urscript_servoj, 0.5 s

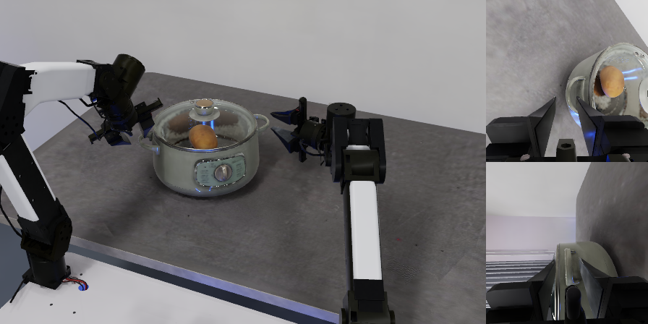R joints 22 147 106 42 -54 86, 545 51 120, 27 96 -4, 2 -4 -100, 35. L joints -5 74 54 -36 -8 -50, 329 297 138, 53 9 -84, 64 -69 33, 32. Camera -674 -375 847, 77 32 -55, 38 -92 0
servoj([0.3769, 2.5722, 1.8464, 0.7303, -0.9428, 1.5092]) # right
rq_move(153) # right
servoj([-0.0839, 1.2922, 0.9364, -0.6268, -0.1400, -0.8809]) # left
rq_move(163) # left

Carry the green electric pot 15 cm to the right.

servoj([0.4100, 2.6203, 1.9378, 0.6813, -0.9038, 1.5108]) # right
rq_move(157) # right
servoj([-0.0722, 1.3527, 0.9054, -0.5239, -0.1257, -0.8618]) # left
rq_move(164) # left
